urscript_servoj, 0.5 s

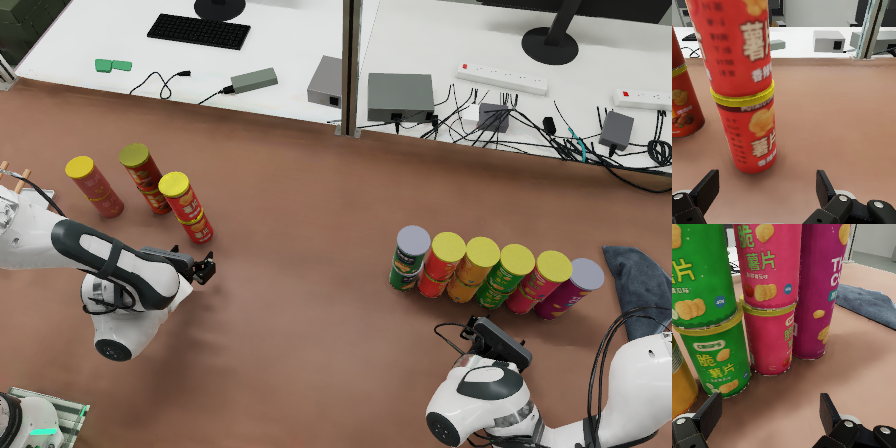R joints -57 58 69 -165 -140 77 146, 416 -475 61, 76 -46 -47, -52 -86 0, 88. L joints 6 23 -40 -150 137 121 -158, 467 296 64, 87 0 -49, -1 -100 -2, 88. Camera 34 -155 1083, 49 10 -86, 20 -98 0
servoj([-0.9914, 1.0116, 1.2010, -2.8862, -2.4490, 1.3375, 2.5487]) # right
rq_move(2) # right
servoj([0.1059, 0.4005, -0.6960, -2.6244, 2.3945, 2.1133, -2.7506]) # left
rq_move(1) # left

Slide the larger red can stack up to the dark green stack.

rq_move(1) # right
servoj([0.2247, 0.3324, -0.7549, -2.7034, 2.4637, 2.1201, -2.8017]) # left
rq_move(0) # left
